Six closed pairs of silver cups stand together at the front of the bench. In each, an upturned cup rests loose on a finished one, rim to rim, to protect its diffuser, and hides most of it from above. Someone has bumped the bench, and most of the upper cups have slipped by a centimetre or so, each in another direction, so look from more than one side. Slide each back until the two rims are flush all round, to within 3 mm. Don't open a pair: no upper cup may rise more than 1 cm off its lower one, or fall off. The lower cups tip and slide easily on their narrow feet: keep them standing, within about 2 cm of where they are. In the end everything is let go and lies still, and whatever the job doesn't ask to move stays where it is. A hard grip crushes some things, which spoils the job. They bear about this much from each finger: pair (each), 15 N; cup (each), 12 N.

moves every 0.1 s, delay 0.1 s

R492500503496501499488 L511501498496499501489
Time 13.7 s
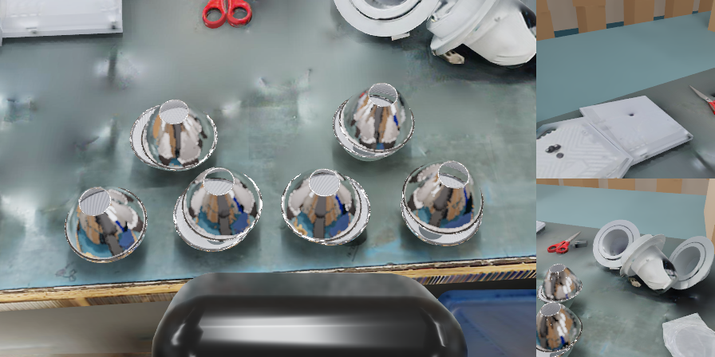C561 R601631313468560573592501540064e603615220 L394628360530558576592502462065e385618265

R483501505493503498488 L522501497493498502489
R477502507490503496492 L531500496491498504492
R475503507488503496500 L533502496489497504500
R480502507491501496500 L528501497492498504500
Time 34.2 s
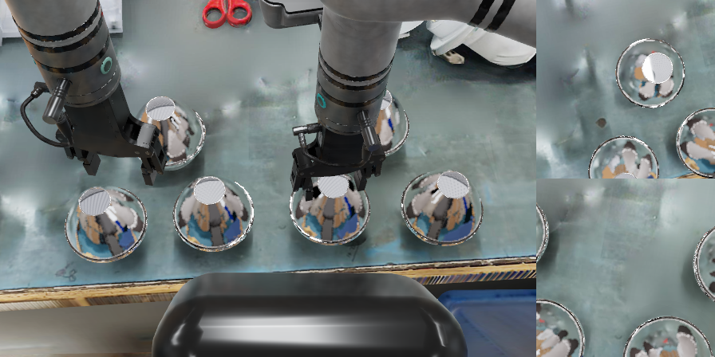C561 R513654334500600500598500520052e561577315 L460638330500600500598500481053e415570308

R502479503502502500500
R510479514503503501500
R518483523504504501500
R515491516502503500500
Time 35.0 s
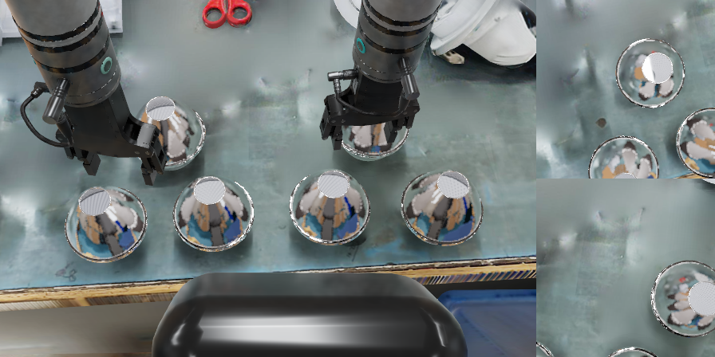C561 R521646345499600507599500514052e566573314 L460638330500600500598500481053e415570308

R508501509
R506501507
R506501507501501500500
R507502508
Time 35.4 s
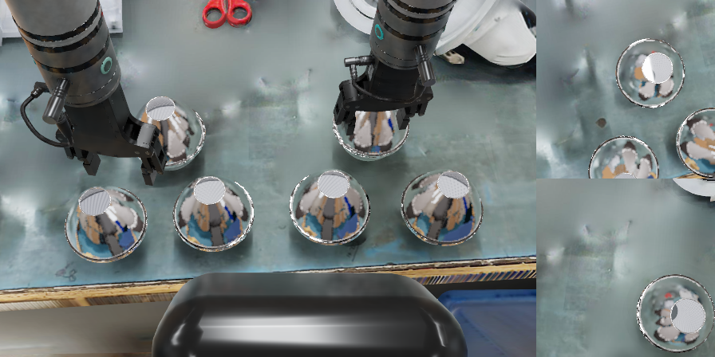C561 R524646349499600509599500512052e568573314 L460638330500600500598500481053e415570308

R506502506
R504501505
R503501504501501500500
R503501504
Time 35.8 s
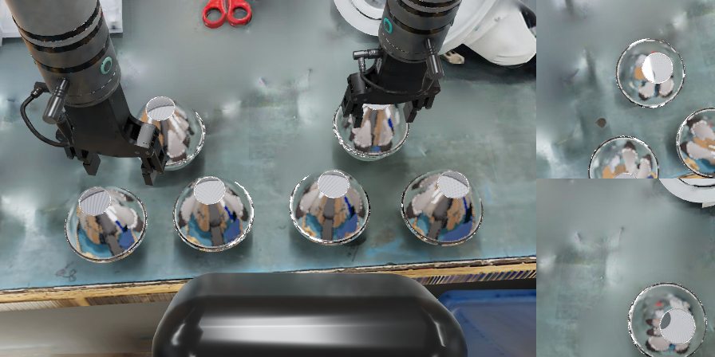C561 R526646351499599510599500511052e569574313 L460638330500600500598500481053e415570308

R504501504
R504501504
R503501503
hold
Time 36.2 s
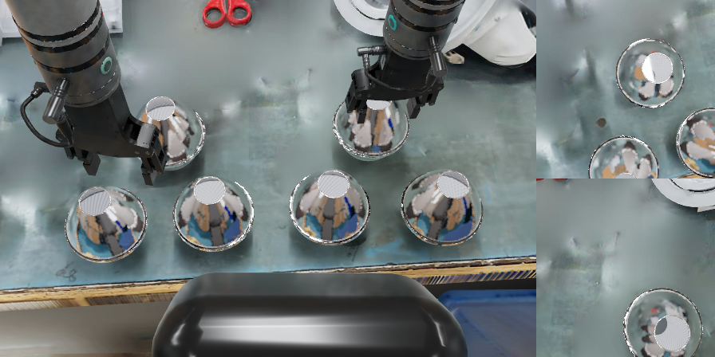C561 R527647353499599511599500511052e570574313 L460638330500600500598500481053e415570308

hold
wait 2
R501491499
R502481499
R504469498
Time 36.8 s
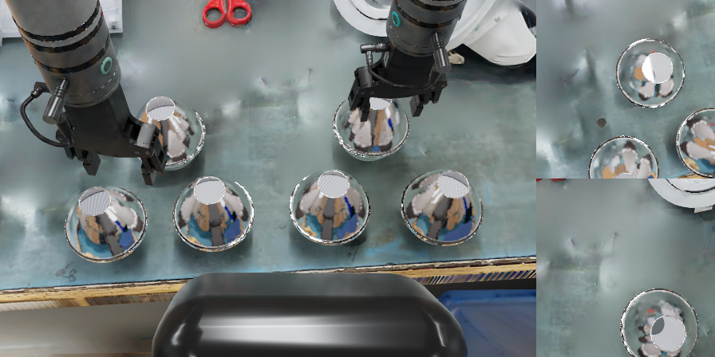C561 R528645353499599510599500511052e570573313 L460638330500600500598500481053e415570308

R506463497
R511468496
R514475495
R510487496
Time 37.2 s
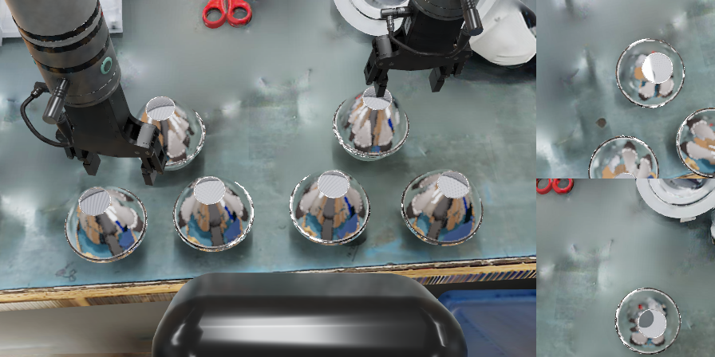C561 R531633352499599511599500511052e570567311 L460638330500600500598500481053e415570308

R503495498
hold
hold
hold
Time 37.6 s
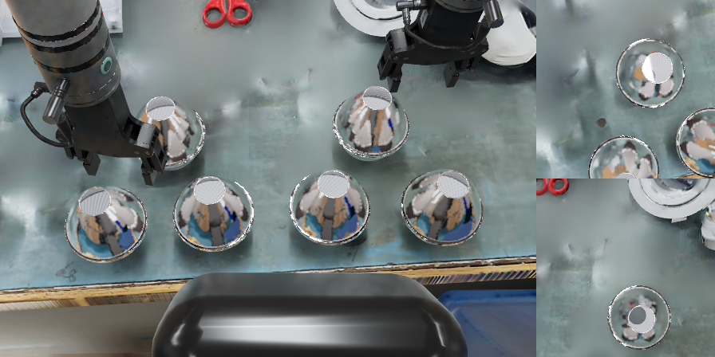C561 R533631351499599511599500511052e572565310 L460638330500600500598500481053e415570308

hold
hold
hold
hold
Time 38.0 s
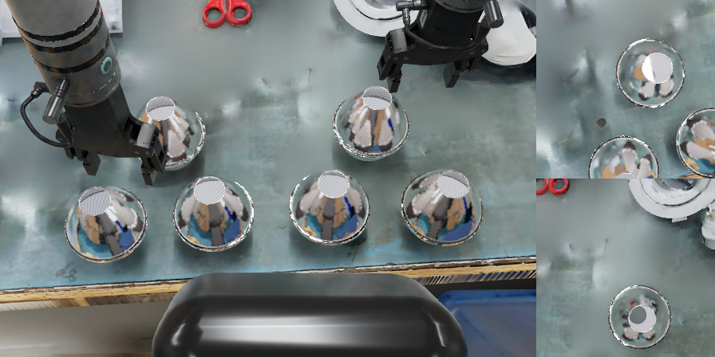C561 R533630351499599511599500511052e572565310 L460638330500600500598500481053e415570308

hold
hold
hold
hold
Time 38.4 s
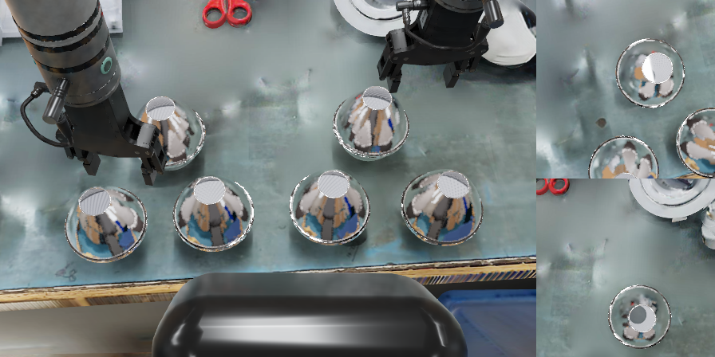C561 R533630351499599511599500511052e572565310 L460638330500600500598500481053e415570308

hold
hold
hold
hold
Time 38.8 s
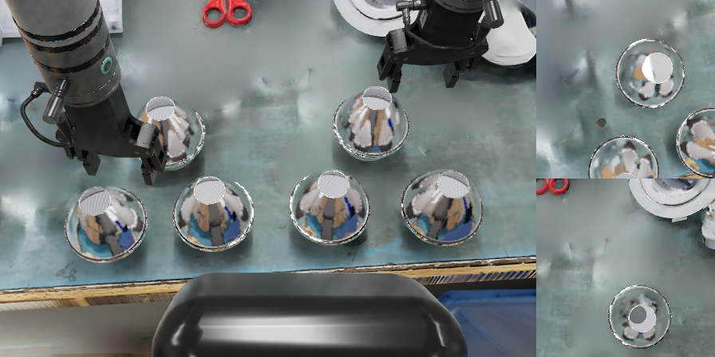C561 R533630351499599511599500511052e572565310 L460638330500600500598500481053e415570308

done
